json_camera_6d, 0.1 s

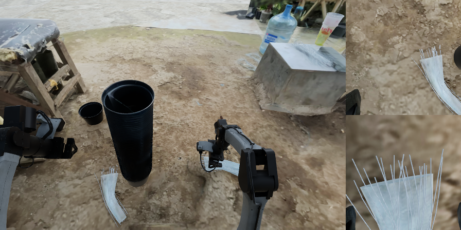R 197 228 913, -24 65 72, 11 -72 68, 98. L -404 123 620, -3 26 97, 100 2 2, 98. Camera 861, 3 -70 -71
{"right": {"position": [0.197, 0.228, 0.913], "rotation": [-0.966, -0.239, -0.100, 0.108, -0.722, 0.683], "gripper": 0.098}, "left": {"position": [-0.404, 0.123, 0.620], "rotation": [0.017, -0.966, 0.260, 0.999, 0.024, 0.023], "gripper": 0.098}}

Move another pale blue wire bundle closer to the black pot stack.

{"right": {"position": [0.189, 0.229, 0.903], "rotation": [-0.954, -0.262, -0.143, 0.087, -0.703, 0.706], "gripper": 0.098}, "left": {"position": [-0.404, 0.123, 0.620], "rotation": [0.017, -0.965, 0.260, 0.999, 0.024, 0.022], "gripper": 0.098}}
